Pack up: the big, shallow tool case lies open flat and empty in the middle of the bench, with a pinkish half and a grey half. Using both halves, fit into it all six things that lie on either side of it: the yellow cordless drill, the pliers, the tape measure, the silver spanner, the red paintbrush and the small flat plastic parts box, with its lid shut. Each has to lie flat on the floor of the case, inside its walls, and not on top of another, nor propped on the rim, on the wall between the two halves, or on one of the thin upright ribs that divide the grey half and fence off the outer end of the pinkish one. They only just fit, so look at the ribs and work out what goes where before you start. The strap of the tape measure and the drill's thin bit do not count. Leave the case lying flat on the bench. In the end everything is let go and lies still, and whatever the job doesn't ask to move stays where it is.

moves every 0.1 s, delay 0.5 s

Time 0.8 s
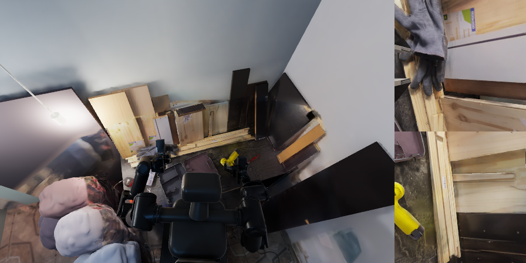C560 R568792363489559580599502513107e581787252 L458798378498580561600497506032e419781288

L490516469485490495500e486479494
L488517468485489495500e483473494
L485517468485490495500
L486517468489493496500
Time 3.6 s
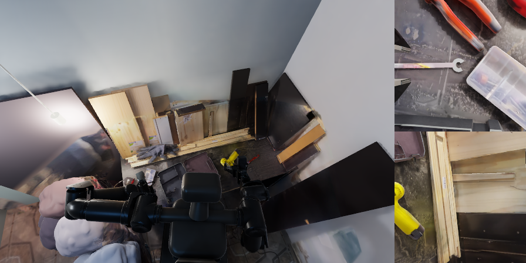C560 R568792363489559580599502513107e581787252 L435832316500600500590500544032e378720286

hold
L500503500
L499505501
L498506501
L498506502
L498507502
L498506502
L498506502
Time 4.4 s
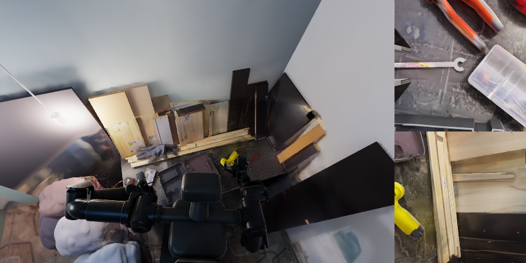C560 R568792363489559580599502513107e581787252 L435833316500600500590500544032e378721286

L499507503
L498506503
L498506503
L498506504
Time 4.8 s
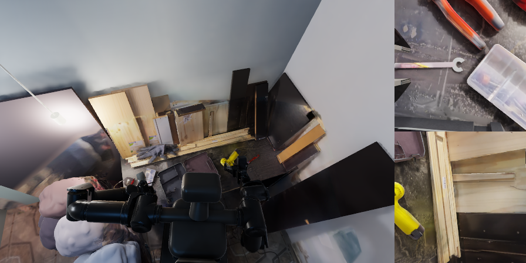C560 R568792363489559580599502513107e581787252 L435835316500600500590500544032e378723285

L499505503501499500500
L498505504
L498507503
L499507501
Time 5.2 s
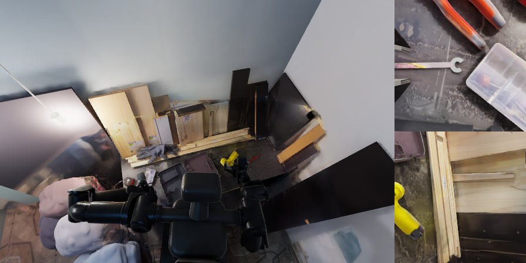C560 R568792363489559580599502513107e581787252 L435838317500600499590500544032e379727284

L499506502
L498506502
L498506502
L499506502
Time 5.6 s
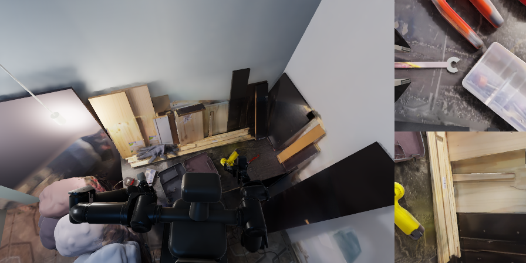C560 R568792363489559580599502513107e581787252 L434840317500600500589500545032e379729283

L499506502
L498506502
L498505502
L499505502
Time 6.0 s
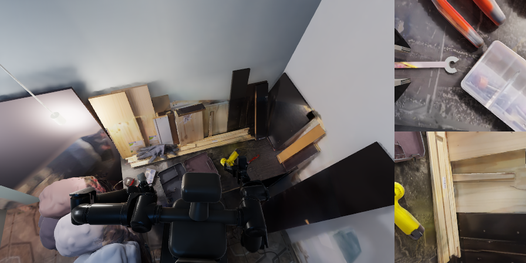C560 R568792363489559580599502513107e581787252 L434842317500600500589500545032e379732282

L499503502
L499501501
L499500502
L499500502
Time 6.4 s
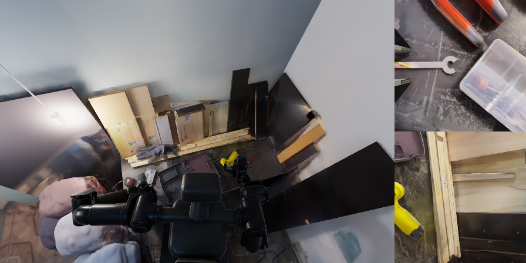C560 R568792363489559580599502513107e581787252 L434845318500600500589500545032e380734281

hold
L498500501
hold
hold
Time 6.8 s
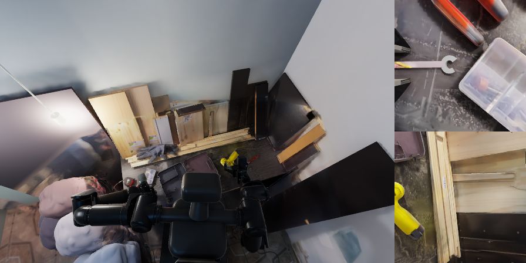C560 R568792363489559580599502513107e581787252 L434845318500600500589500545032e380735281

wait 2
R500500500500500500460 L500500500500500500467
R500500500500500500460 L500500500500500500467
R500500500500500500460 L500500500500500500479
R500500500500500500460 L500500500500500500493
R500500500500500500472 L500500500500500500493
R500500500500500500483 L500500500500500500493
R500500500500500500495
hold
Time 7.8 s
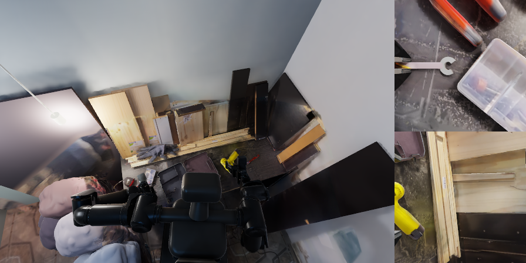C560 R568792363489559580599502513067e581787252 L434845318500600500589500545008e380735281

hold
hold
hold
R506506503497503500500 L500491500
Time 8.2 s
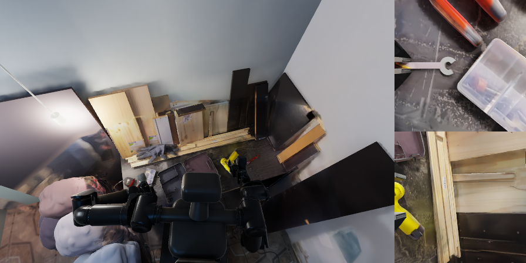C560 R568792363489559580599502513039e580787253 L434845318500600500589500545008e380734281

R512511506494507499500 L500483500
R518513510492511499500 L502473501500503500493
R518514512491512500500 L503468501500506500493
R524517511489513500500e529498534 L509472506501512500493
R529518511487515500500e525498537 L515478510501518499493
R532518512486517501500e514499539 L520486513501520499493
R530518513486517501500e504500538 L522491517501519499493
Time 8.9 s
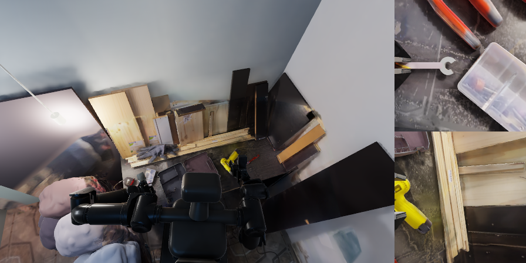C560 R572797364495565576600502504039e580788258 L434840318500600500590501544008e379729283

R525517514487515502500e503499533 L523495518501518499493
R518516513489513503500 L522496519502519499493
R516516510490512503500 L522497518502519499493
R515516509490512504500e546483507 L521498517501519499493
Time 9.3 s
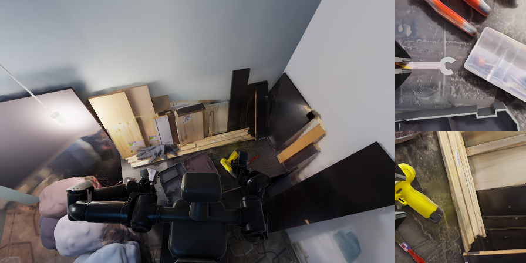C560 R578803367507575566599502488039e584788268 L438831319499600499598501522008e379728285

R517516508490512503500 L521499516501519499493
R520518505489511501500 L521499516501519499493
R518517506489511503500e543473514 L522499515501519499493
R519516507490511503500 L521499516501519499493
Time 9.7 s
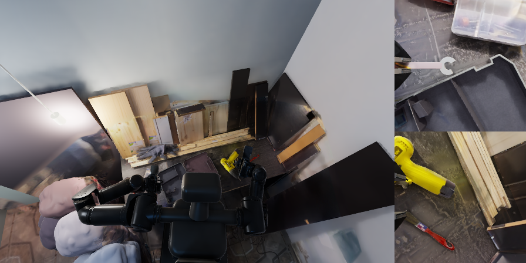C560 R587810371515585550595502467039e590786278 L447830324499600499600501494008e383743285

R519516508491512503500 L521499515501519499493e517511531
R517516508491512505500e515484518 L521498515501519499493e516505534
R518516508491512505500e512485519 L520498515501520500493
R520516509492512505500 L521499515501520500493
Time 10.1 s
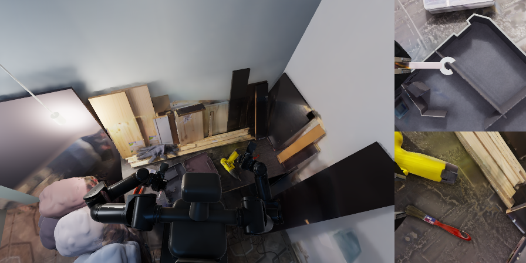C560 R592817373516593534587503451039e606779282 L454830329499600499594500467008e390754292

R518517509492512506500 L522500515501520500493
R517517510492513507500 L522500515500520500493e521497536
R515516510493512507500e506486520 L520501514500518500493e519493535
R513514509495510507500e509484518 L515501514502516500493
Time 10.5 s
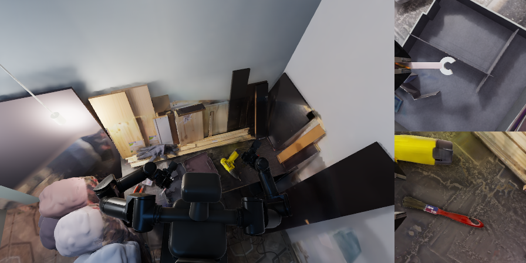C560 R599824376514597519577501436039e613773288 L462830333500600500581500442008e398759303

R517511506496508503500 L514502510501513500493
R509505504498505502500 L509501505500506500493e507494514
R504504504499502502500 L506503504500505500493e504491513
R504506505499501502500e506490509 L503504505501507500493
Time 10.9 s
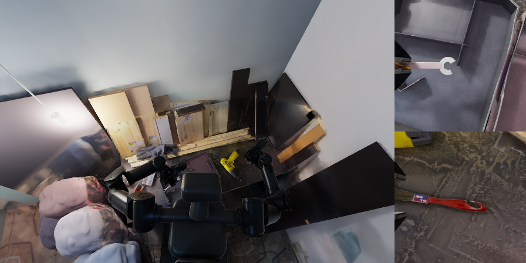C560 R605831379505600506565502424039e613770295 L470830338500600499562499422008e406761315

R505506504e507488509 L506504503500507500493
R509503503499501499500 L506504502500504500493
R506503503 L505504501500504499493e502492509
R504504503500502501500 L504504501500504499493e500488510
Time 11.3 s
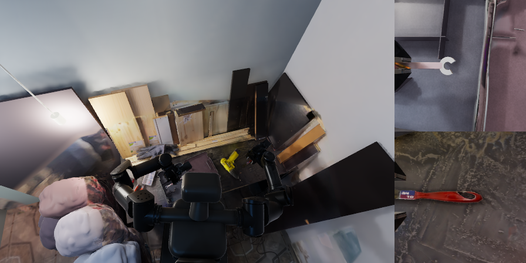C560 R609834380502600502559501419039e615766299 L474832341500600500552500415008e412760321

R503504503 L503502504501505500493
R503504502499501501500e503492506 L504503502501505500493
R502503502e505491506 L504501500
R504500501 L503500499e499491507
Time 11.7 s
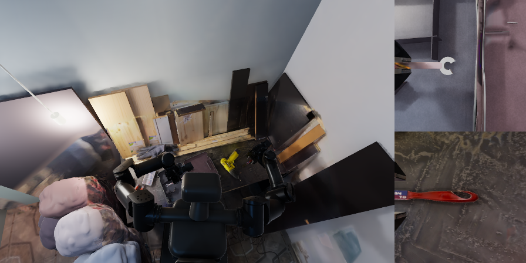C560 R612836382501600501558500418039e616763302 L476834341501600499546499411008e414760324

R502499501 L502499499e499490507
L499498502
hold
hold
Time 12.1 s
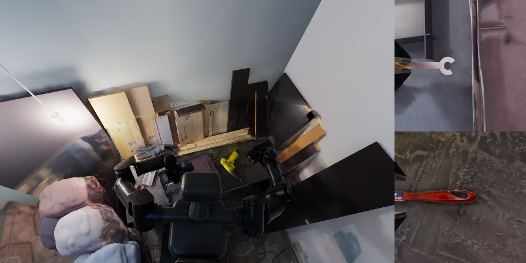C560 R612838382499600500557501418039e616762303 L476835342500600500541500409008e414757326

hold
hold
hold
hold
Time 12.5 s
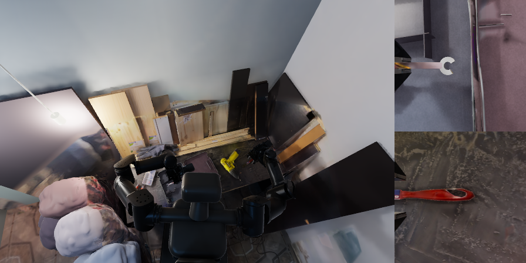C560 R613838382499600500557500418039e617761304 L476835342500600500541500409008e414755327

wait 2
R501501501 L501503500500499500493
R501503502 L501505499
R501504502 L501507499499498501493
R499503501 L501505499e500488509
R500502501 L500505499e499485510
R500503502 L496504503
R500504502e502495504 L497506501
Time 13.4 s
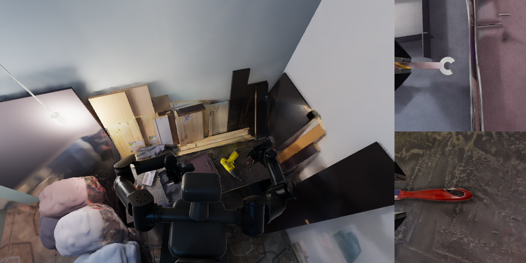C560 R613839383499600500556501417039e617761304 L477835342501600501541501409008e414755328

R499503501e503494503 L499504500
R503502501 L500505499e500490506
R503503501 L500506500e500488508
R501504501 L497506502
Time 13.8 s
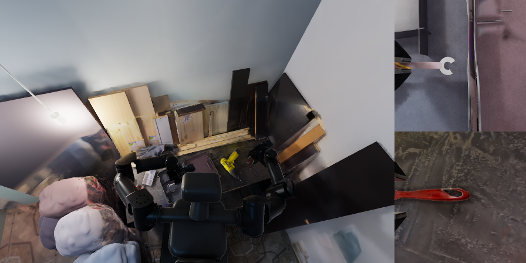C560 R614840383499600500556501417039e617760305 L477838342500600500542500409008e414752330

R499503501 L499503502
R499503501 L499504501
R500504502 L500506501
R500505501 L499507500e501495504
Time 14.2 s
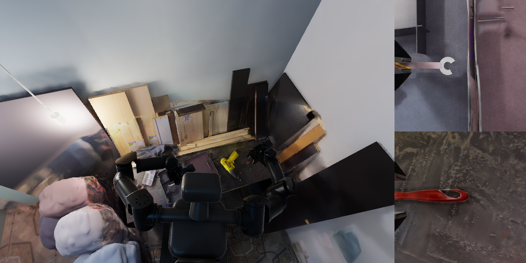C560 R614841384499600500556501417039e617759307 L477839342500600499543499410008e414751331

R499503501 L500505498e500493505
R499503501 L498504501
R499504501 L499505501
R499505500 L499506501
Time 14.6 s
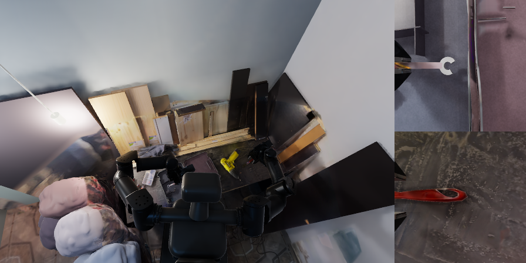C560 R615842384499600500556501417039e616759308 L477841343500600500542500409008e415750332

R498503500 L499505500
R498503500 L500505499
R499503500e502497501 L500505499
R499502500e502497501 L500504499e501497502
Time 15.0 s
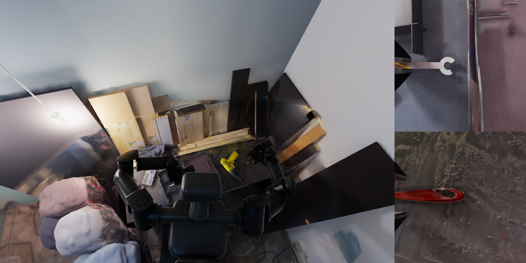C560 R615844384499600500556501417039e615759308 L477843342500600500542500409008e415749333

L499503500e500496502
L498501501
hold
hold
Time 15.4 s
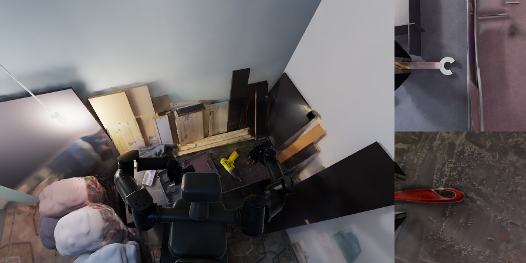C560 R614845384498600500556501417039e615759309 L477844342500600500542500409008e416749333

hold
hold
hold
R500500500500501499462 L499501501500500500514
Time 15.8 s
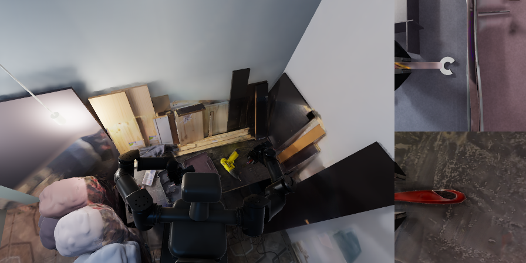C560 R614845384499600500556501417039e615759309 L477845342500600500542499409008e416748333

R500500500500501499462 L499501501500500500507
R499501499500500500474 L499500500500500500505
R500502498500500500492
R500502498
R500502498 L502499499
R500502498
R500493498 L501491500
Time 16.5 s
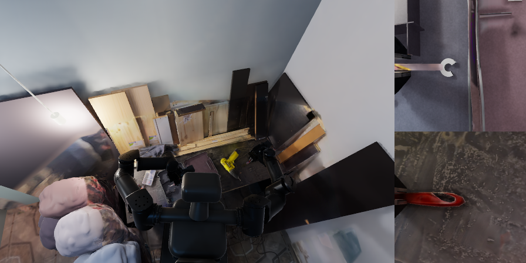C560 R614844385500600501556501417000e616759309 L477845342500600500542500409015e416748333

R500484498 L501484500
R500472501 L500476503
R500465503 L499472503
R493466502501495500500 L493473501501497500500
R485469500501490500500 L486477498501494500500
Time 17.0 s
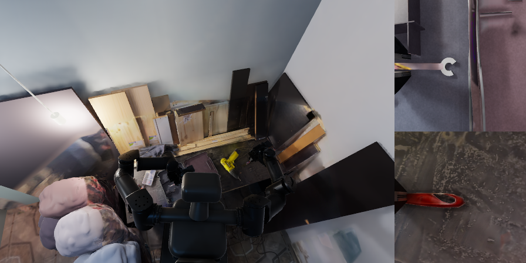C560 R614844384500600500556500417000e617758308 L477844341500600499542499409015e415747334

R474479499501487501500 L479485494501493500500
R468487498501485501500e504493503 L476490493501493500500
R463494497500484500500e501494506 L474494491500492500500
R464495498501483499500 L474497490500492500500
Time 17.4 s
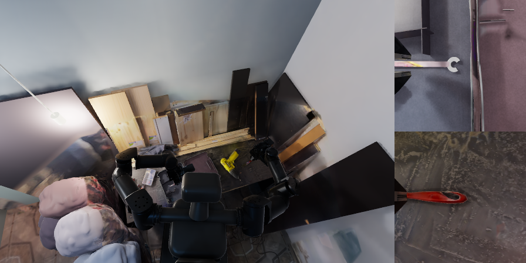C560 R614832384500600500558500418000e620756306 L476834341500600499544499410015e412744333

R462496499501483500500 L473499489500492500500
R461497498501482501500 L473500489500492500500
R461497498501482501500 L473500489500491500500
R461496499501482501500e493495515 L473501488500491500500
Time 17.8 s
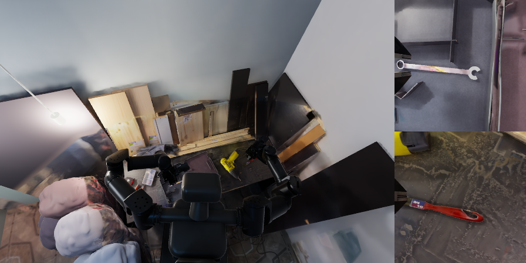C560 R602828382500600499573500432000e621755306 L467829339500600500553500415015e403740327

R461496499501481500500e492493517 L473501488500491500500
R462495499501481500500 L473500488500491500500
R461496499501481500500 L473500489500491500500
R460497499501481501500 L473500489500491500500
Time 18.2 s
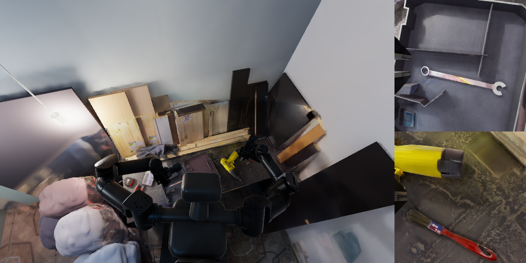C560 R590827380500600500586500449000e619755309 L458829335500600500561500421015e395737319

R460497499501481501500 L473500489499491500500
R461497499501481501500e483493521 L473500488499491500500
R461497499500481500500e482491522 L473501489500491500500
R464495500501481499500 L473501488500491500500
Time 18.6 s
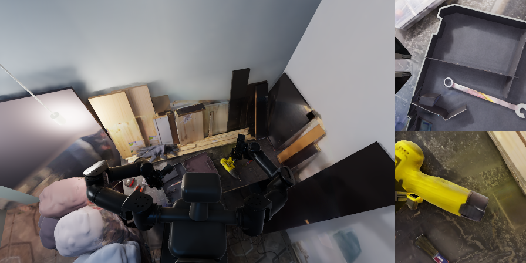C560 R574827378500600499597500476000e614754315 L445829331500600500572500430015e386732307

R462495500501481500500 L473501487500491500500
R461497498501481501500 L472501487500491501500
R460497499501482501500 L472502487499491501500
R460497498501482501500 L473504488499492500500
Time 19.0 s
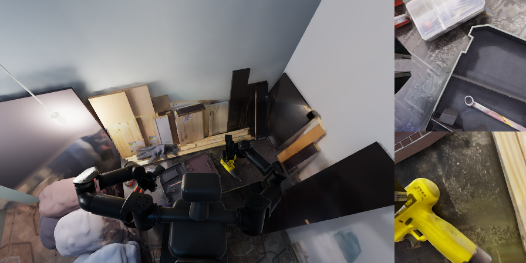C560 R560828376500600499600500503000e607754322 L435829327501600500580500440015e381727297

R460497498501483501500 L472506489500492500500
R461497498500483500500e470490518 L472507488499491501500
R475497500500490500500e482489513 L483505491499494501500
R480498502502491500500 L485507493500496500500
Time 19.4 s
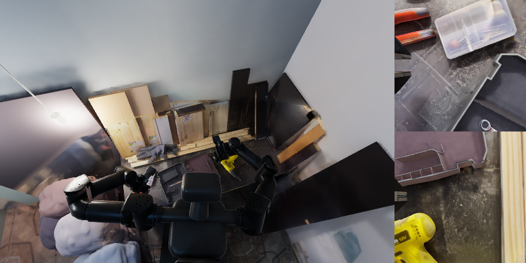C560 R546827375500600499596500529000e598753329 L424829323500600500587500450015e378722287

R480502501501491500500 L485508493500496500500
R475502498500491501500 L483508491499495501500
R484500500501494501500 L490505495499497500500
R490503500501495500500e492490507 L491506495499497500500
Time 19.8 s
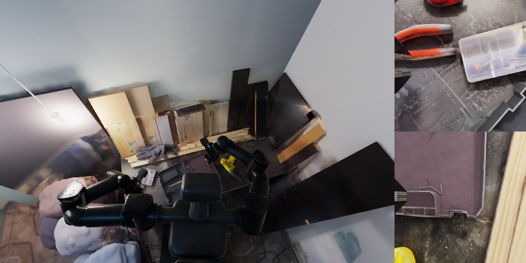C560 R532827374500600499587501549000e587751334 L415831320500600500591500459015e378719280

R492506500500495500500e492489507 L492507496
R493505503501495499500 L492507495500498501500
R494504502501497500500 L493505496
R493504501501497501500 L493505496499498500500
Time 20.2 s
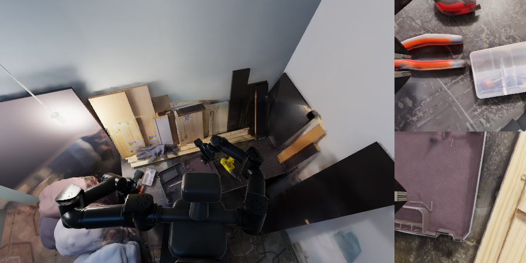C560 R526829374500600499581500558000e581750337 L410833318500600500593500463015e377717278

R494504500500497501500e496492504 L494504497
R493504498500497500500e495491505 L495504498500498500500
R496502503501497499500 L496504498
R495501502 L495504497
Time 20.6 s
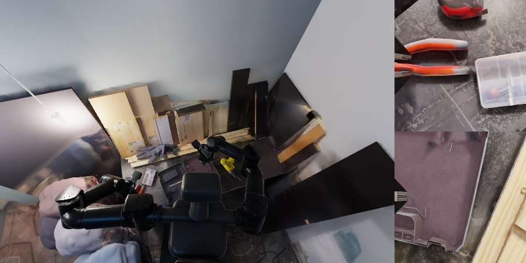C560 R524832374501600499578500563000e579747339 L408835317500600501594500465015e377717277

R496499502 L497503497
R497498501 L498502498
R498498501 L498501499
R498498501
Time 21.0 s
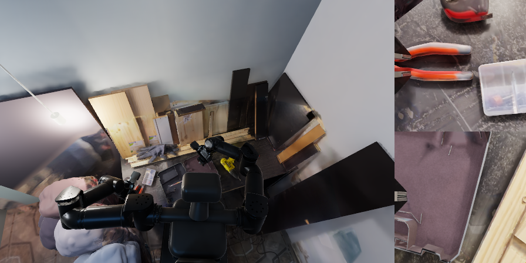C560 R523834373500600499575500566000e577746340 L406837317501600501595500467015e377717277

R498498501
R498499501
hold
hold
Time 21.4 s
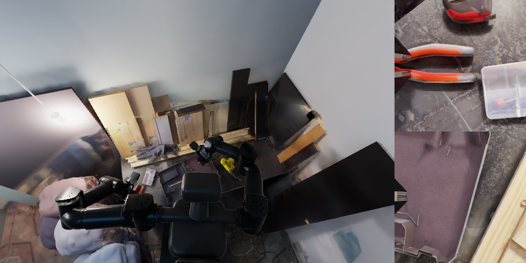C560 R522835373500600499575500566000e576746340 L405837316500600500595500468015e377717277

hold
R508494501500504501538 L501501500500499500540
R516489502500508501538 L501502501500499500540
R528489504500513500530 L501502503500500500539
R532491503500515500511 L501502503500500500520
R536496503500517500500 L501502503500500500509
R537499503499517500500 L501502503
R537502501499518500500 L501502503
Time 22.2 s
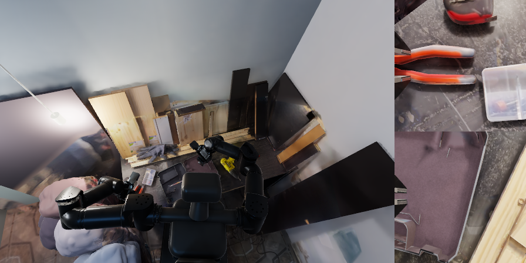C560 R525832374500600500578501562028e580746339 L405838316500600500595500468045e377717277

R537502502500518500500 L501502503
R537503501499518500500 L501503503
R537502502499519500500 L501503503
R537502502499520500500 L501503503
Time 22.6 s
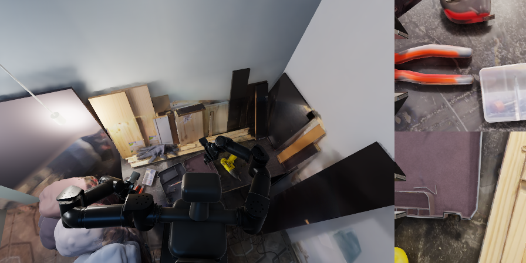C560 R535829375499600500589500546038e591746336 L406839317500600500595500468064e377718278

R537502501499519500500 L501503502
R537503501500519500500 L501503502
R536503501500519500500 L501503501
R536503500499519500500 L501504501
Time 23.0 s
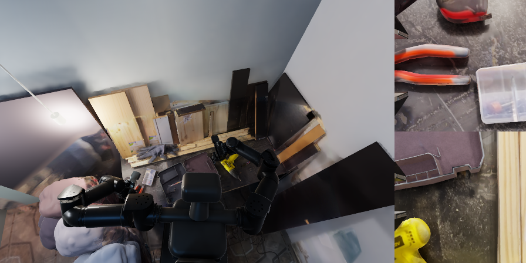C560 R551829377499600500598501518038e604746329 L406840318500600500595500468064e378719280

R536502501499520500500 L501504500
R536502501499520499500 L500504500
R536502501499519499500 L500503501
R535502501499519500500 L500503500
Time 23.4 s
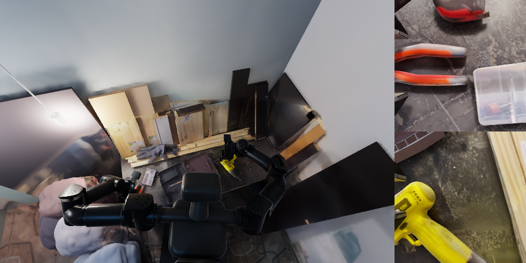C560 R565829379499600501600501491038e613745323 L406841319500600500595500468064e378720281

R536502501500519500500e513502483 L500504500
R538503501500519500500e511502484 L500504500
R537505500499519500500 L501504500
R537507501499519500500 L501504500
